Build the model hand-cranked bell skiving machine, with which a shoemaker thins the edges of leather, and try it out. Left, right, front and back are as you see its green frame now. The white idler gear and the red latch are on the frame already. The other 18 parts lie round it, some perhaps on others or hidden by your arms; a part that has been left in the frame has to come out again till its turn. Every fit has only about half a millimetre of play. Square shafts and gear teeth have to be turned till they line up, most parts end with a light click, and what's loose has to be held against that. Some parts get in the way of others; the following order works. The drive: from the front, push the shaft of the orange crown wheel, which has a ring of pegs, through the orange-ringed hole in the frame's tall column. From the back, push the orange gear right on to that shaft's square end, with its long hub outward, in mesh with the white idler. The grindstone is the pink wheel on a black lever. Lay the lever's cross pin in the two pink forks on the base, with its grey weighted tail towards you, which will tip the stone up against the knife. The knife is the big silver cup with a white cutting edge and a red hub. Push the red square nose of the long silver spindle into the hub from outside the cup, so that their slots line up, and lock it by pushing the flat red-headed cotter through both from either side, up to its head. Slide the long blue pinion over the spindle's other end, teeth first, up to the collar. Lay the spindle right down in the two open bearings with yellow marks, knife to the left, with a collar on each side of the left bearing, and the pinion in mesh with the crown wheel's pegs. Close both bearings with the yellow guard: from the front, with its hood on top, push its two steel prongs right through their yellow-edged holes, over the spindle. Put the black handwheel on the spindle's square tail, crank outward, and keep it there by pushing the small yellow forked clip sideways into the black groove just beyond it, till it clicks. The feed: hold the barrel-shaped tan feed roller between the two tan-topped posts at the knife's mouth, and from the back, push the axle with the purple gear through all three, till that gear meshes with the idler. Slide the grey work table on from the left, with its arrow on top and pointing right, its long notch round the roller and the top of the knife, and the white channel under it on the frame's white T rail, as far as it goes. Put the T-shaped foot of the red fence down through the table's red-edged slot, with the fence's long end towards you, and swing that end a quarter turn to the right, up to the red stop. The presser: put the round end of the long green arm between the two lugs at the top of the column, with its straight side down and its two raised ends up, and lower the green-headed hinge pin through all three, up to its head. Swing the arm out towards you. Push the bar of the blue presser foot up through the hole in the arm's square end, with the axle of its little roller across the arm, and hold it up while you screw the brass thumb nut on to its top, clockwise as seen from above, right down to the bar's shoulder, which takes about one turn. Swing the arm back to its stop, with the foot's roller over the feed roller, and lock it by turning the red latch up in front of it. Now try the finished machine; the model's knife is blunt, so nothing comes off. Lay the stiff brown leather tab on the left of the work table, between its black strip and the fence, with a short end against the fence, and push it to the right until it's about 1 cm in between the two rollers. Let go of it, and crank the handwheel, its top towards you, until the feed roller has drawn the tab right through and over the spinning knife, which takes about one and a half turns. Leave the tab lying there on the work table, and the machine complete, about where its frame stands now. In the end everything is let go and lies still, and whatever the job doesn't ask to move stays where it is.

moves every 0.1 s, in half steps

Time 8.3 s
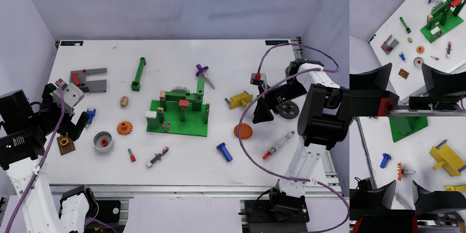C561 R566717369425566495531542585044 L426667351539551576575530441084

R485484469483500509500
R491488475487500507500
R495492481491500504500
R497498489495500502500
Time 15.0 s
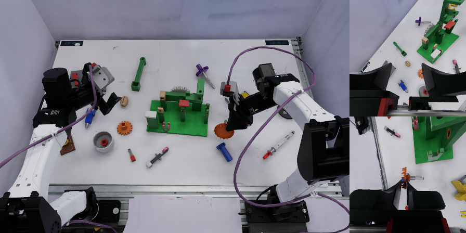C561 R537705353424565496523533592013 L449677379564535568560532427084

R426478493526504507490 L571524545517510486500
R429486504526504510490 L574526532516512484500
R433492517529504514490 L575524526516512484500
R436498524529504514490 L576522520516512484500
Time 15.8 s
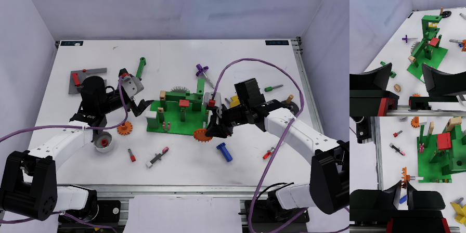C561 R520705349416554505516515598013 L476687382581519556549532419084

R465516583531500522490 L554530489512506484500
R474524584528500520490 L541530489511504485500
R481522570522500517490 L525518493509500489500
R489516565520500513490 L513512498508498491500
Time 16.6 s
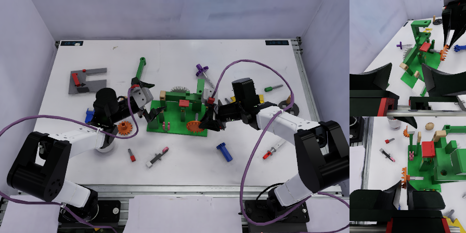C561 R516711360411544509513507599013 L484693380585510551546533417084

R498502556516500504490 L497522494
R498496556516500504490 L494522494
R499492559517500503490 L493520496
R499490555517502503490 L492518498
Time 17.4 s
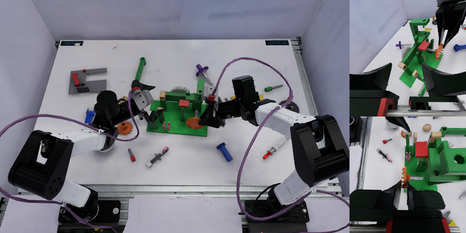C561 R516711363410543509512506599013 L485695379585510552547532418084

R499496538512502502490 L496510500
R498496536512502502490
R498496524509502500490
R499496513506500501490
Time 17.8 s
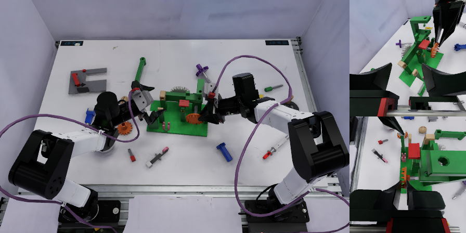C561 R516711368410541511513501599013 L484695379584510553548532418084

R500496504
R501500503
hold
R501504498
R502504497
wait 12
R502502505
R503502511
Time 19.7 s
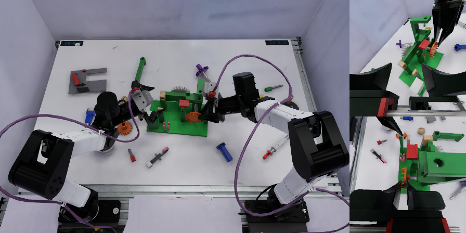C561 R516711369410541512513500599013 L484695379584510553548532418084

R502502513
R500500512
R498496508
R498494508
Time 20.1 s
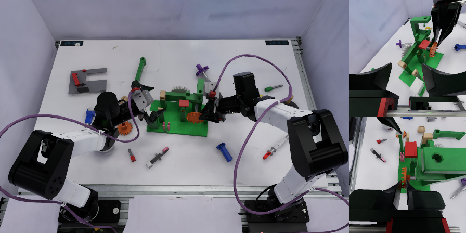C561 R516712369410541511513501599013 L484695379584510553548532418084

R498494508
R498494508
R498496508
R500498509
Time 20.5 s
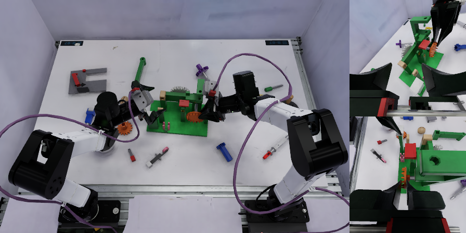C561 R516711369409541510512502599013 L484695379584510553548532418084

R499500511
R500500512
R500502512
R502502513505504498490
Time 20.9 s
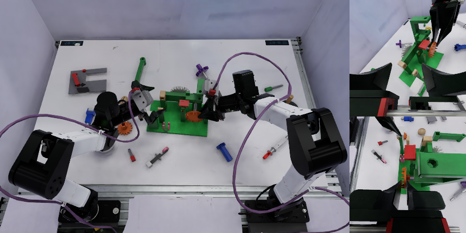C561 R515710370409540510511502599013 L484695379584510553548532418084

R503504511504504497490
R503504511504504497490
R504504514504504497490
R504504514504504497490
R504504514504504497490
R504504514504504497490
R506504515505504496490
R506504515505504496490
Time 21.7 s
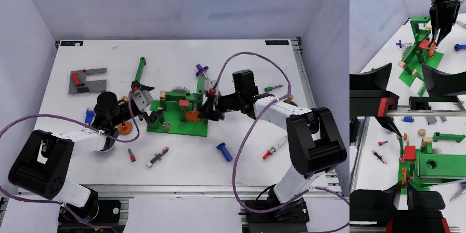C561 R515710370409540509511502599013 L484695379584510553548532418084

R506504515505504496490
R505506512502504497490
R503506499
R503506502
R503506502
R503506502
R503506504
R503506504
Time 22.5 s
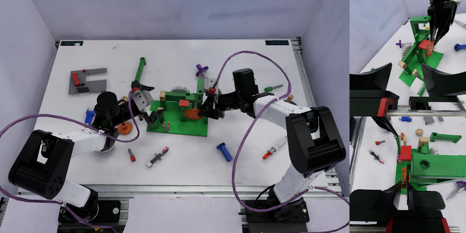C561 R515710372409540511512500599013 L484695379584510553548532418084

R504506505
R503504504
R503504502
R505504503
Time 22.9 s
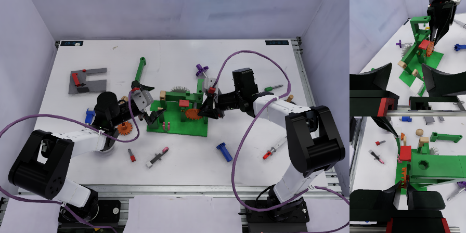C561 R515710372409540511512500599013 L484695379584510553548532418084

R503504502
R503504502
R503504502
R503504502
R503504502
R503504502
R503504502
R499502497
R496502491498500499490
R498504487
R499504486500502500490
R501506487
R502506488
R503506490
R503506490501504498490
R505506491
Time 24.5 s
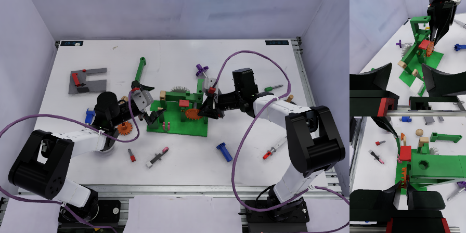C561 R515710372409540511512500599013 L484695379584510553548532418084

R504506493
R506506494
R506506494
R505506496
R505506496
R505506496
R505506498
R505506498
R505506498
R504506500
R506506501
R506506501
R505506503
R505506503
R507506504
R506506506
R506506506
R506506506
R506506506
R506506506
R506506506
R506506506
R506506506
R506506506
R506506506
R502504501500500500490
R496502495
R495502493
R495502488
R498502487
R502504488500502500490
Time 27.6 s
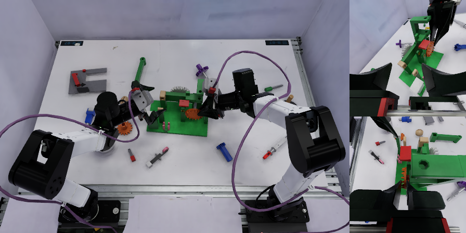C561 R515710372409540511512500599013 L484696379584510553548532418084

R501504489
R503504490
R503504490
R504504493
R504504493
R504504493
R503504495
R505504496
R505504496
R504504497
R504504497
R505504498
R504504500
R504504500
R504504500
R505504503
R505504503
R505504503
R504504505
R504504505
R506504506
R506504506
R506504506
R506504506
R506504506
R506504506
R506504506
R506504506
R506504506
R506504506
R500502500
R496500495498500499490
R497500494
R497502489
R500504488
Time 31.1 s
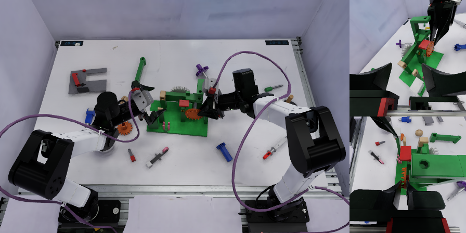C561 R515710372409539511512500599013 L484696379584510553548532418084

R504506489500502500490
R503506490
R503506490
R504506493
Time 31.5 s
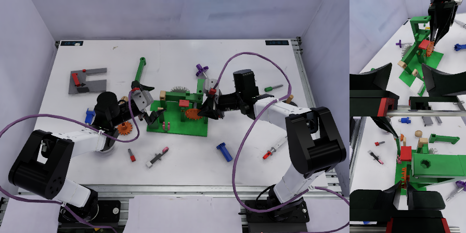C561 R515710372409539512513498599013 L484696379584510553548532418084

R504506493
R504506493
R504506493
R505506496
R505506496
R505506496
R504506497
R505506498
R505506498
R504506500
R504506500
R506506501
R505506503
R505506503
R505506503
R504506505
R506506506
R506506506
R506506506
R506506506
R506506506
R506506506
R506506506
R506506506
R506506506
R506506506
R506506506
R502504501
R496500495498498499490
R495502493
R495502488
R501502489498500499490
R506504490
R506504490
R506504490
R505504491
R507504492
R507504492
R506504494
R506504494
R506504494
R506504497
R506504497
R506504497
R505504498
R507504499
R507504499
R506504501
R506504501
R508504502
R507504504
R507504504
R507504504
R507504504
R508504507
R508504507
R506504506
R506504506
R506504506
R508504507
R508504507
R508504507
R506504506
R502502501
R496502495
R495502493
R497502489
R497502489
R498504487
R500504488500500500490
R499504490
R500504491
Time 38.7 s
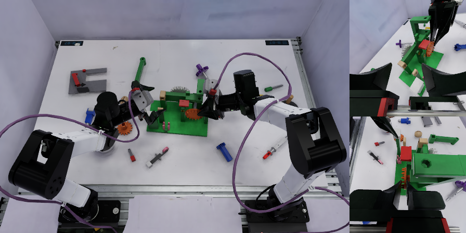C561 R515710372408538513513498599013 L484696379584510553548532418084

R501504494
R501504494
R503504495
R502504497
R502504497499502497490
R502504497
R503504499
R503504499
R503504499
R502504501
R503504502
R503504502
R503504504
R503504504
R504504505
R503504506
R503504506
R503504506
R503504506
R503504506
R503504506
R503504506
R503504506
R503504506
R503504506
R503504506
R503504506
R499502502498500499490
R496502495
R495502493
R495502488
R500504488
R503504490
R503504490498502499490
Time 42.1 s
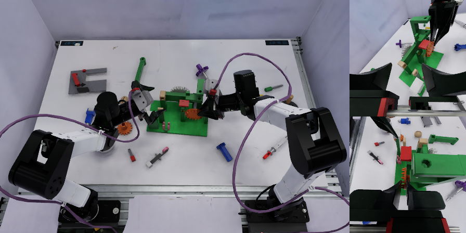C561 R515710372408538513513497599013 L484696379584510553548532418084

R505504491
R504504493
R504504493499500497490
R504504493
R503504495
R505504496
R505504496
R504504497
R504504497
R505504498
R504504500
R504504500
R504504500
R503504502
R505504503
R505504503
R504504505
R504504505
R506504506
R506504506
R506504506
R506504506
R506504506
R506504506
R506504506
R506504506
R506504506
R506504506
R506504506
R502502501
R496500495498500499490
R496502491497500489490
R496506486498500478490
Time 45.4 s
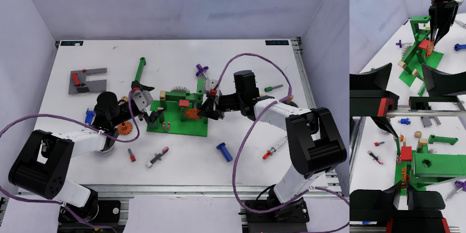C561 R515710372409538513513497599013 L484696379584510553548532418084

R498506487497500480490
R499504490496500482490
R500502488494500490490
R501500489492500493490
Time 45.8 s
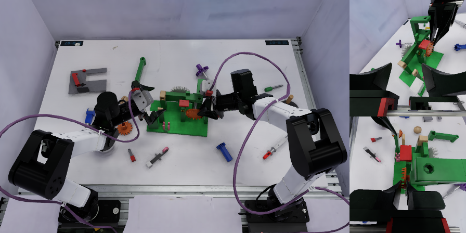C561 R515711372411544515514494599013 L484696379584510553548532418084

R501500489493500496490
R500500491493500496490
R500500491493500496490
R500500491493500496490
R502500492493500496490
R501500494493500496490
R501500494493500496490
R501500494493500496490
R501500494493498496490
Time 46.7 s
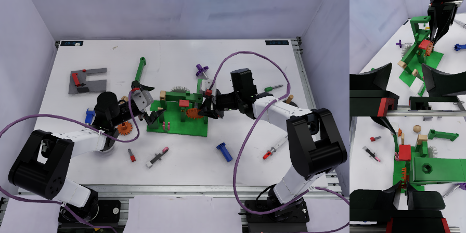C561 R516711373412545515514494599013 L484696379584510553548532418084

R498500495494498499490
R498500495
R497500498
hold
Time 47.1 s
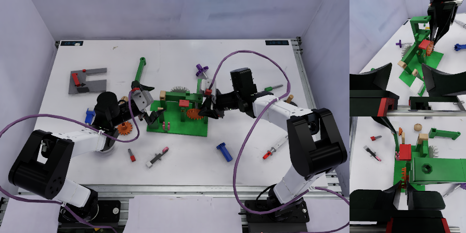C561 R516711372413546514514495599013 L484696379584510553548532418084

R497500501
hold
hold
R496500503
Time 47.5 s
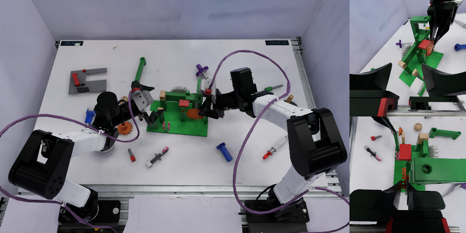C561 R516711372413547514514496599013 L484696379584510553548532418084

R496500503
R497500505
R498500503
hold
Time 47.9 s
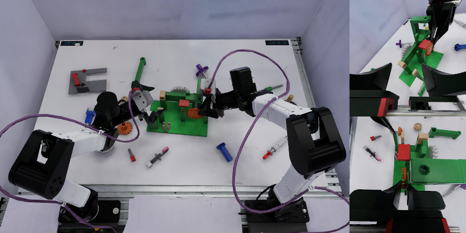C561 R516711373413547514514496599013 L484696379584510553548532418084

R499500502
hold
hold
hold
hold
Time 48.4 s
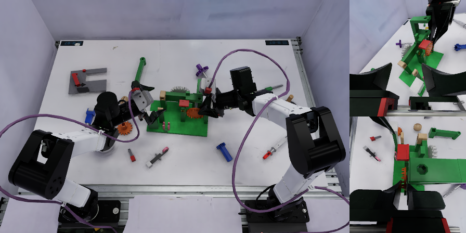C561 R516711373412546514514496599013 L484696379584510553548532418084

hold
R500500504
R500500509
R499500513
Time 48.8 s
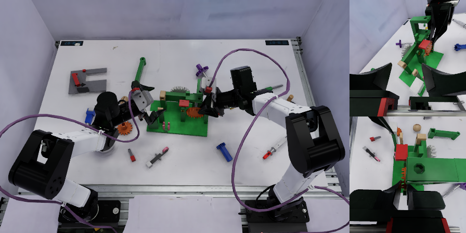C561 R516711374412546514514497599013 L484696379584510553548532418084

R499500513499500497490
R499496513
R499496511
R500496516
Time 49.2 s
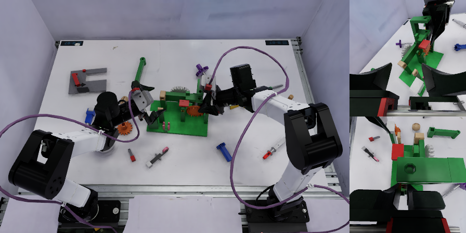C561 R516711376412546513514499599013 L484696379584510553548532418084

R501496519
R500496521
R501496523506502497490
R501496523509502496490
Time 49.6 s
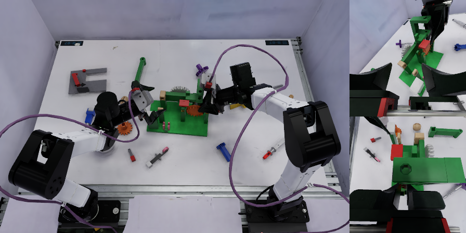C561 R516711376412546511513502599013 L484696379584510553548532418084

R501496523509502496490
R501496523511502497490
R501498523511502497490
R500498516510502499490
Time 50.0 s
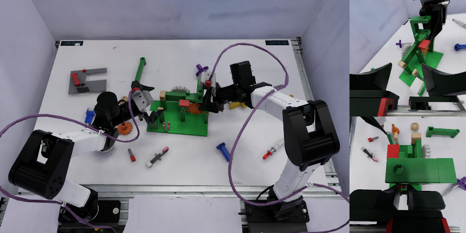C561 R516711378412547513514500599013 L484696379584510553548532418084

R500498509508500498490
R499498506
R500498504
R500498504
R500498504
R498498503
R500498504
R500498504503500499514
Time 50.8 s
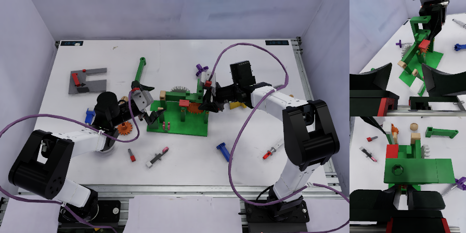C561 R516711379413547513514499599013 L484696379584510553548532418084

R500498504503500499513
R500498504503500499512
R498500495
R498500492
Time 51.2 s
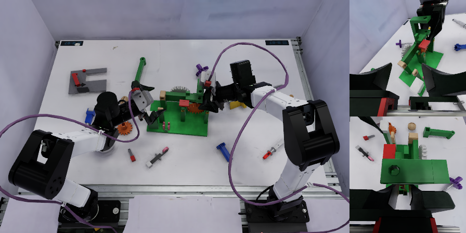C561 R517710380413547515515495599025 L484696379584510553548532418084

R498500492
R499500490
R500500491
R500500491
R501500489
R501500489493500501500
R501500489493500501500
R504498489493500501500
R504498489493500501500
R511492488493500501500
R519484487495500502500
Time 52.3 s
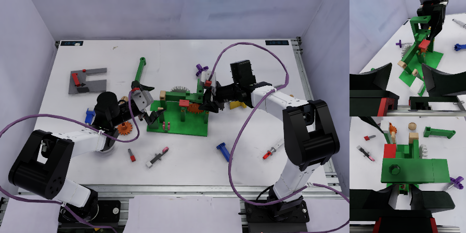C561 R517710380413547514515497599025 L484696379584510553548532418084

R528476486
R533468486
R533466486 L496498523492494502500
R527466488 L495496545481488505500
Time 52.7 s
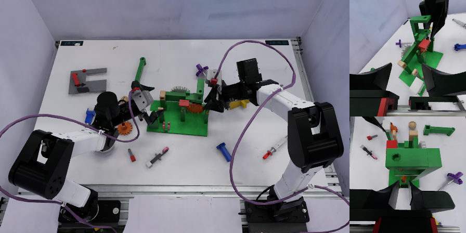C561 R522708379413548514516499599025 L484696379584511553548531418084

R515472490 L492492567469482510500
R507478492 L491492577460478514500
R500480496 L481512570451474518500
R497480496 L472536558443472521500
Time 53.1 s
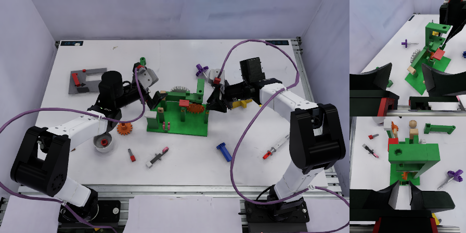C561 R523707378413548514516500599025 L485689391578521559554526420084

R497480498 L462552543437470522500
R497480498 L457556536436470524500
R496480500 L453552526438470525500
R495480504505498503500 L450548520441470527500
